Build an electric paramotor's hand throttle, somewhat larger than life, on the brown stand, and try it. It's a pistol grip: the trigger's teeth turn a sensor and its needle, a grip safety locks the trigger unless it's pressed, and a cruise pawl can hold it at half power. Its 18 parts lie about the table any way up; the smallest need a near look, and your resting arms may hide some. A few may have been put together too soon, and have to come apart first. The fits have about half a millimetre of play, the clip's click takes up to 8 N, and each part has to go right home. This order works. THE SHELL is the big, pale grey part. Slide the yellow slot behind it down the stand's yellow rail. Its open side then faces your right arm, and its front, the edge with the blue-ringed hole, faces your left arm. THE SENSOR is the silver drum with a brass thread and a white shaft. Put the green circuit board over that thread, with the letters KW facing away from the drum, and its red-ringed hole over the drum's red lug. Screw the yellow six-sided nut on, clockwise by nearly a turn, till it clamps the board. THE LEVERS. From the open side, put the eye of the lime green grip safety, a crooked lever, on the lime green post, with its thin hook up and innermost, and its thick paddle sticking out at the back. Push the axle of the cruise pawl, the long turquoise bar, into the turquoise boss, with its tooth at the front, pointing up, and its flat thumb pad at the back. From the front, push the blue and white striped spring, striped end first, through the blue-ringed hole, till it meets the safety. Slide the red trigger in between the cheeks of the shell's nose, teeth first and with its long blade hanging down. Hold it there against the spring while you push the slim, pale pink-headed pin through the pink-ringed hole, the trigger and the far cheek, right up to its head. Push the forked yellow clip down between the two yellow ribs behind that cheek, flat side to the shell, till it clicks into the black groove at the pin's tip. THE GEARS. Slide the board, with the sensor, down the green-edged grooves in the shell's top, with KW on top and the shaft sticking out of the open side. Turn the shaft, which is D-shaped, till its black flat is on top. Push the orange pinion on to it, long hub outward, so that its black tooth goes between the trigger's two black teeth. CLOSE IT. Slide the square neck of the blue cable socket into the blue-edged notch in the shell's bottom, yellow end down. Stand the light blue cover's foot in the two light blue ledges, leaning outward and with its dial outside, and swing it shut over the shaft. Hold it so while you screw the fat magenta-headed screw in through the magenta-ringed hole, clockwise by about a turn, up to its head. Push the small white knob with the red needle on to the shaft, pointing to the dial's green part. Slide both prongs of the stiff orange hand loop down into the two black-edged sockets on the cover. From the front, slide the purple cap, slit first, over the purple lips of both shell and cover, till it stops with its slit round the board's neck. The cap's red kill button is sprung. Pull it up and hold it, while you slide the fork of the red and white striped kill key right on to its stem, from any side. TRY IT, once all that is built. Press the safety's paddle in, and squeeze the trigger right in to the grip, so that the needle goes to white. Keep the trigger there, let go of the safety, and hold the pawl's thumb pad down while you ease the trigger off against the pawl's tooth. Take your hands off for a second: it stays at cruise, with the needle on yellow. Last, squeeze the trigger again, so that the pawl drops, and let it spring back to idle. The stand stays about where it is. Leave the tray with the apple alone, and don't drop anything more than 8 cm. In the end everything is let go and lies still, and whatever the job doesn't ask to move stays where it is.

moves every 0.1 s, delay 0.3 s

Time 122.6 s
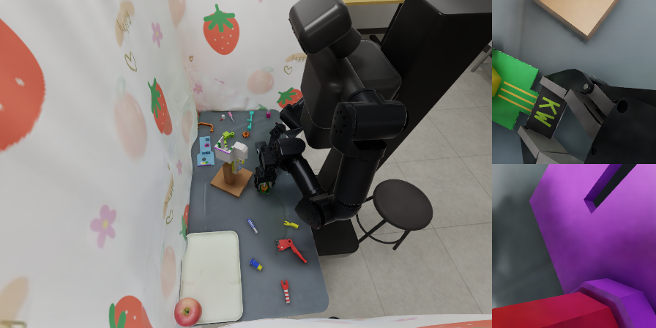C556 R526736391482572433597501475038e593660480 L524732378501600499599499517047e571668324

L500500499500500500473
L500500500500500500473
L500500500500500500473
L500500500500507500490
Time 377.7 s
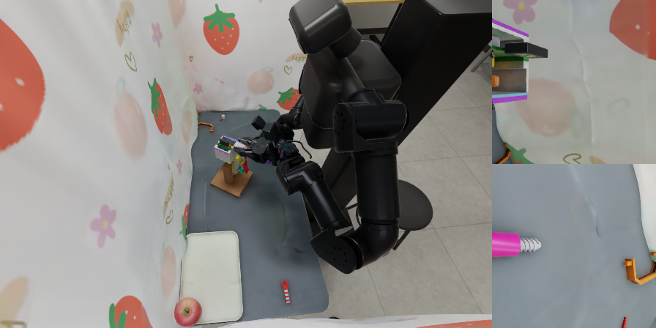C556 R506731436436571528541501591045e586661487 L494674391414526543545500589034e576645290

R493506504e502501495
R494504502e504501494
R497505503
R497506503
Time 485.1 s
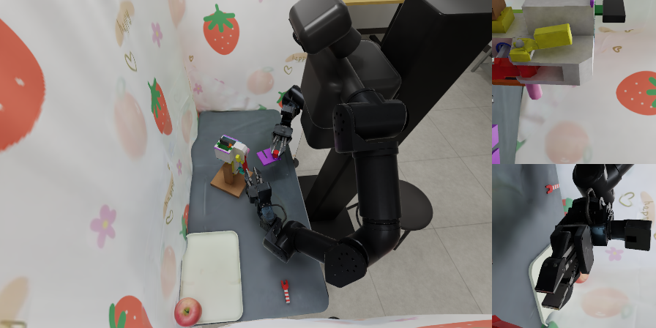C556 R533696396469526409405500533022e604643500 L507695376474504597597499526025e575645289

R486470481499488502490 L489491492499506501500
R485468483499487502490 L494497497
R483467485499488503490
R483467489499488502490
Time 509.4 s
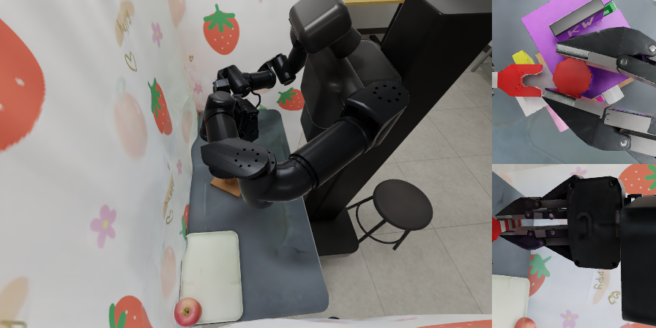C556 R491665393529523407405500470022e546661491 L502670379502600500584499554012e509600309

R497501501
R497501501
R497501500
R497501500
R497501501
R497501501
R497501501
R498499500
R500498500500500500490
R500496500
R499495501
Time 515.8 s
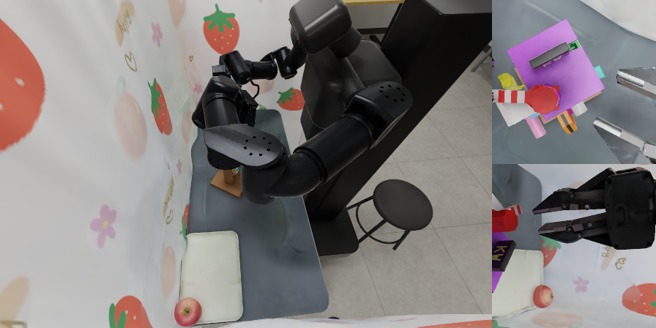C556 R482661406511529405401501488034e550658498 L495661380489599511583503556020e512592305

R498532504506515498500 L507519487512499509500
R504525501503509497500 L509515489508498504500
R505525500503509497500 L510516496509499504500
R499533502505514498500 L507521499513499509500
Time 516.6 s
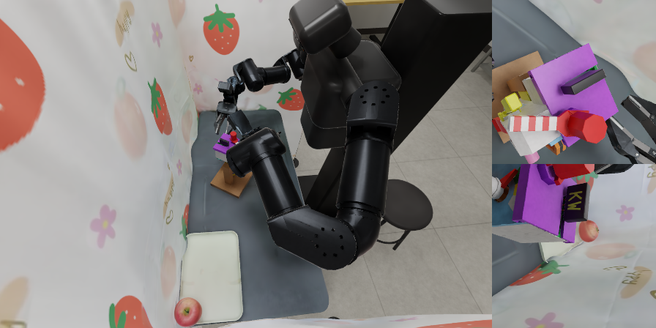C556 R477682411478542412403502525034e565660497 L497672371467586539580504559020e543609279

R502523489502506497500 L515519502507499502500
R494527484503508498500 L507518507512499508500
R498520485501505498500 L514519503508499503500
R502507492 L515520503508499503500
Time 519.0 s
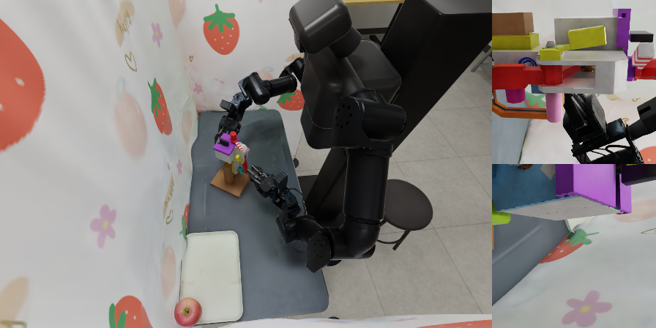C556 R475697407461549422411502546034e570663489 L507704383432502573573500568020e567647292

hold
R500500500500500500467 L499501500500500500481
R500500500500500500467 L499501500500500500481
R500500500500500500479 L500500500500500500490
hold
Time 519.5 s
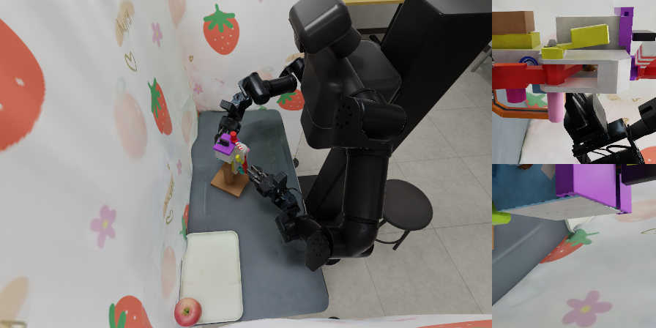C556 R475697407461549422411502546028e570663489 L507705384432502573573500568015e567648293

hold
hold
hold
R496505493
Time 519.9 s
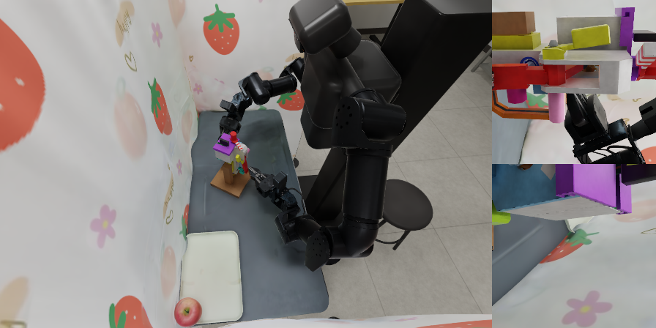C556 R475697407461549422411502546000e570664489 L507705384432502573573500568000e567648293

R493509487
R492508485
R494505490
R499501494 L498500502
R503499497 L497500504
R505498497 L496500505
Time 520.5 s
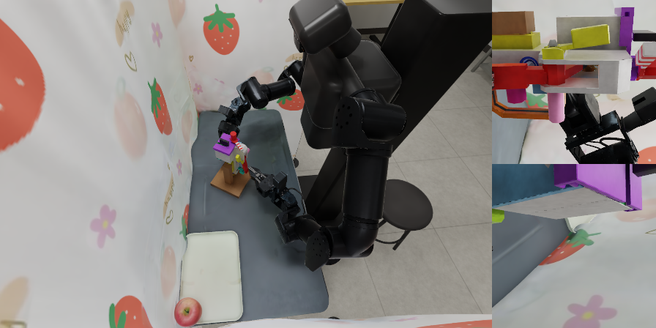C556 R473701403461549422411502546000e568665486 L507705384432502573573500568000e567648293

R506499497 L495499505
R505499497 L494499505
R505499497 L494499505
R505499497 L496499504
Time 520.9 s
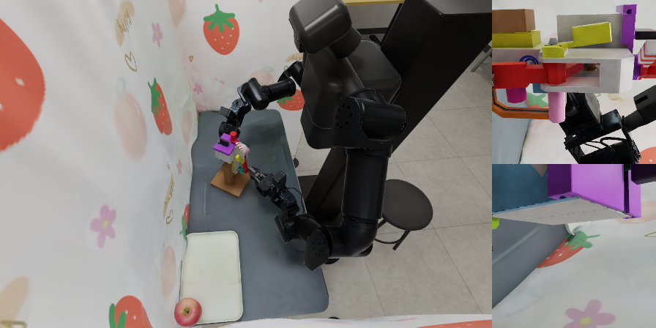C556 R474701401461549422411502546000e569665486 L506705385432502573573500568000e566649293

R506498497 L498499502
R507499496
R507499495
R506500495
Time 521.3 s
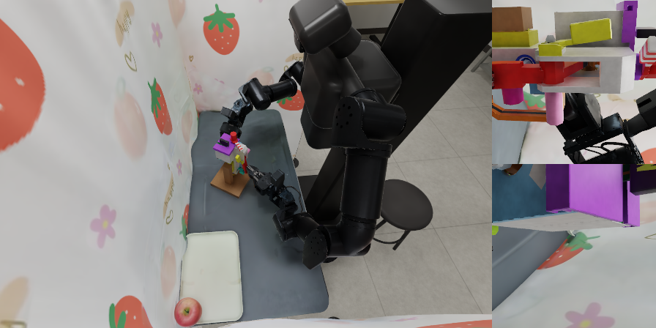C556 R475700401460549423411501546000e570665486 L505705386432502573573500568000e566649294

R506500495
R506501496
R506501496
R506501496
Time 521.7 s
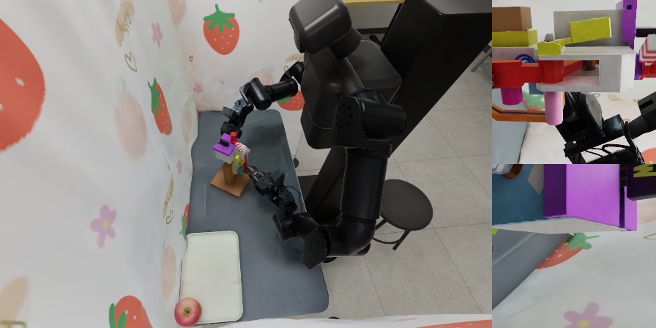C556 R476700401459549423412500547000e570665486 L505705386432502573573500568000e565649294

R506501496
R506501496
R506501496
R506501496 L498501502
R506501496 L495502503
R506501496 L493502503
R506501496 L492502503
R506501496 L491502503
R506501496 L489501503
R506501495 L500500500500500500500
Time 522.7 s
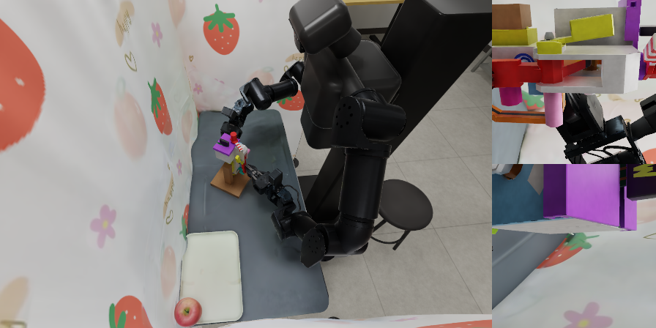C556 R476700401459549423412500547000e571665486 L503705387433502574574500567000e565650295

R506501495 L500500500
R506501495
R506501495 L498500500
R506501495 L498500500
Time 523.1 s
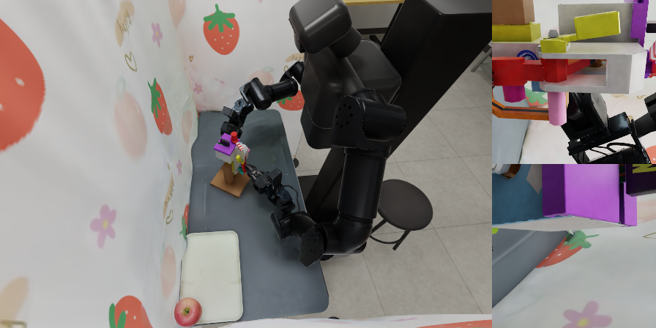C556 R475700401459549423412500547000e571665486 L503706388434503575575500566000e564650296

R507501495 L499498498
R507500495 L500496495500498501500
R508500495 L501495493
R507500495 L501496495
R509499494 L500498497
R510497493
R509499494
R508501494
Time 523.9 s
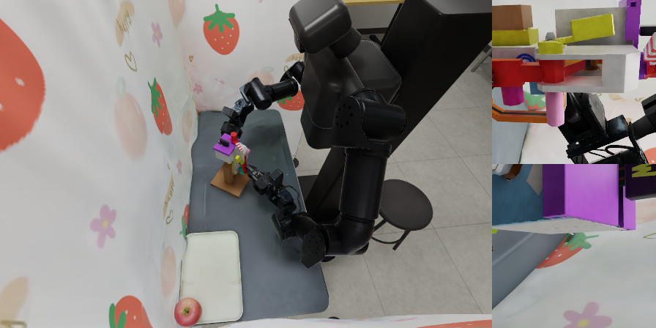C556 R476699401459549423412500547000e571665486 L504705387432502574574501568000e565650295

R508501494
R508501494
R508501494
R508501494
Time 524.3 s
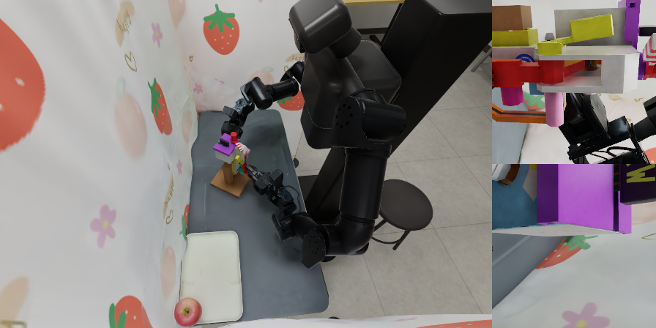C556 R476699401459549423412500547000e571665486 L504705386432502574574501568000e565650295

R508501494
R508501494
R508501494 L498500501
R508501494 L496501503
R508501494 L494502504
R508501494 L493502504
R508501494 L494501503
R508501494 L494501503
R508501494 L493502503
R508501494 L493501503
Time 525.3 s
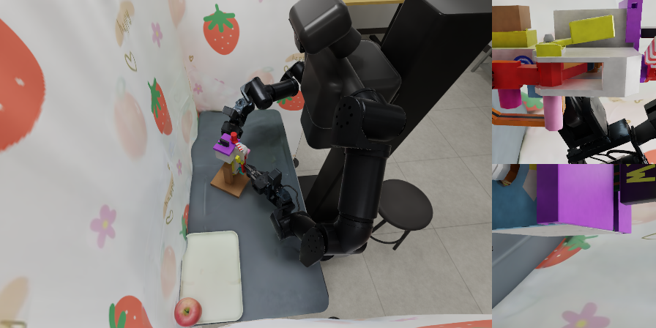C556 R476699401459549423412499547000e571665486 L502705387432502573573500568000e564650295

R508501494 L493501503
R508501494 L492501504
R508501494 L492500504
R508501494 L493500503
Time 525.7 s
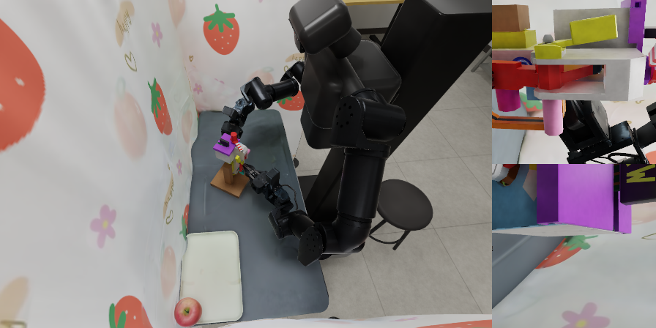C556 R476699401459549423412499547000e571665486 L501706388432502574574500568000e563651296

R508501494 L494499502
R508501494 L493499502
R508501494 L493498502
R508501494 L492498502
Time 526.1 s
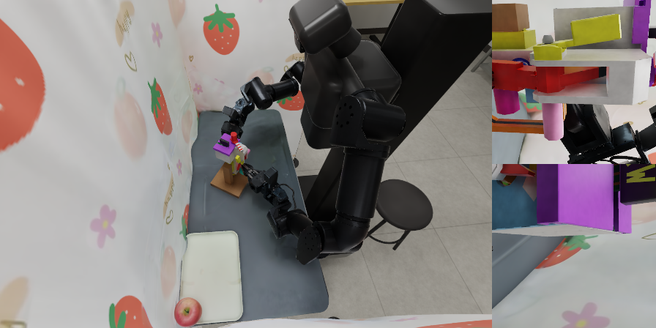C556 R476699401459549423412499547000e571665486 L499706389433502574574500568000e563651297

R508501494 L493498502
R508501494 L493497502
R508501494 L500500500500500500500
R508501494
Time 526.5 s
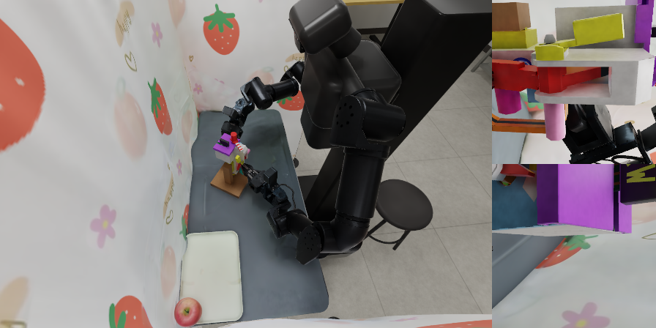C556 R476699401458549423412499547000e571665486 L499707389433503574574501567000e562651297

R508500494
R508500494
R508501494
R508501494 L496498501
R508501494 L494497502501498501500
R508501494 L494497502
R508501494 L495497502
R508501494 L495497502
R508501494 L495497502
R508501494 L495497502
R508501494 L495497502
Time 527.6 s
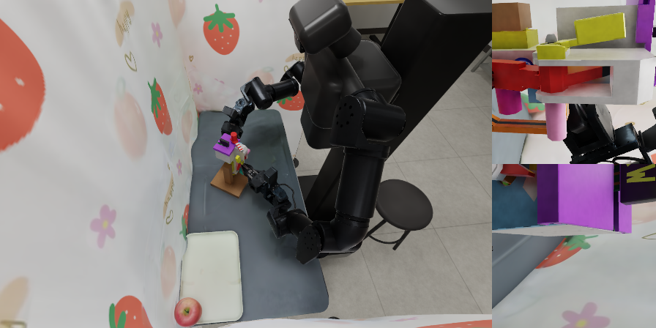C556 R476699401458549423412499547000e571665486 L499707389432503573573501568000e562652297

R508501494 L495497502
R508501494 L495497502
R502503497 L495497502
R496506500 L495497502
R492506503 L495497501
R489504505 L495497501
R490511506 L495497501
R493518506 L495497501
R498521506 L495497501
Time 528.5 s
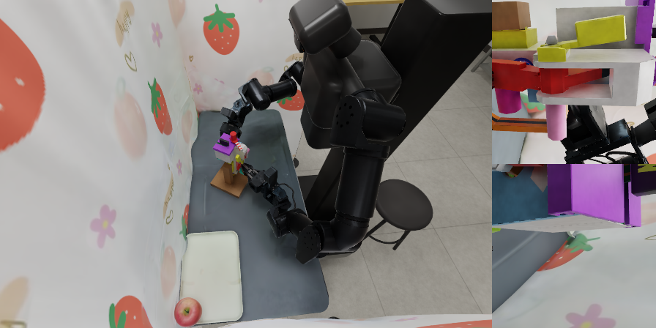C556 R475701401461549422411502545000e569665486 L499707390432502573573501568000e562652297

R499512503 L495497500
R499510501 L495497500
R499510500 L495497501
R499508500 L495497501
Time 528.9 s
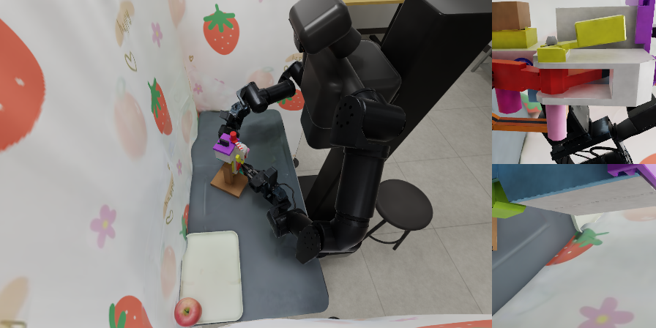C556 R473707403461549422411502545000e568665485 L499707390432502573573501568000e562652297

R498506500 L495497500
R498506500 L495497500
R498507501 L495497501
R499506500 L495497501
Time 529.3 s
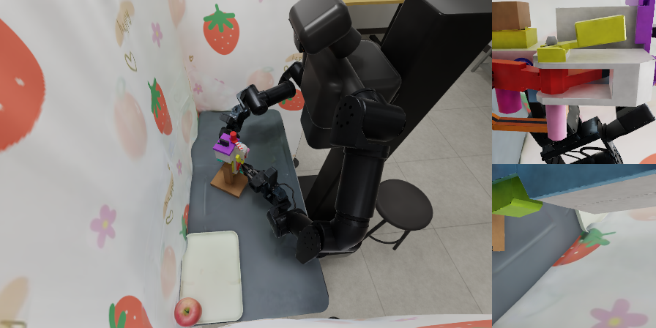C556 R473711403461549422411502545000e568665485 L499707390432502573573501568000e562652297

R498505500 L495497500
R498503500 L495497500
R499503501 L495497501
R500503501 L495497501
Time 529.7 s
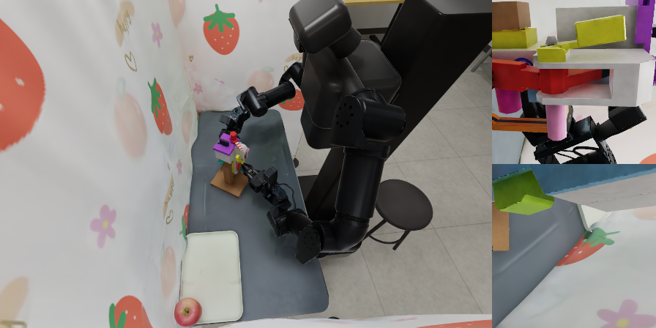C556 R473713403461549422411502545000e568666485 L499707390432502573573501568000e562652297

R500503501 L495497500
R500503501 L495497500
R500502501 L495497501
R500502501 L495497501
